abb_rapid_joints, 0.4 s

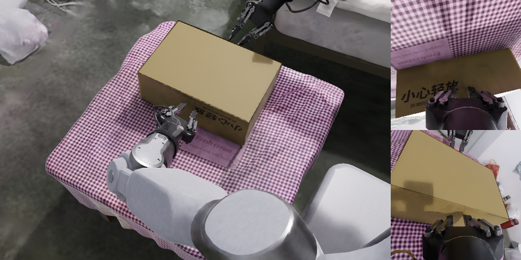R joints -15 48 -44 46 5 37 -29, 590 -209 87, 35 69 -63, 84 6 54, 22. L joints 7 -68 69 -35 132 35 -41, 576 13 85, 18 -86 -48, 97 7 25, 22. Camera 284 457 869, 27 -43 -86, -85 -53 0
T_ROB_R: MoveAbsJ [-15.2,48.4,-44.1,46.3,4.6,37.3,-29.5], vmax, fine, tool0;
T_ROB_R: g_MoveTo 21.7;
T_ROB_L: MoveAbsJ [6.6,-68.3,68.7,-34.8,132.2,35.2,-41.4], vmax, fine, tool0;
T_ROB_L: g_MoveTo 22.3;

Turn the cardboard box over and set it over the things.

T_ROB_R: MoveAbsJ [-15.3,48.9,-44.2,46.4,4.6,37.6,-29.4], vmax, fine, tool0;
T_ROB_R: g_MoveTo 22.2;
T_ROB_L: MoveAbsJ [7.5,-68.4,65.6,-34.6,134.2,34.7,-42.1], vmax, fine, tool0;
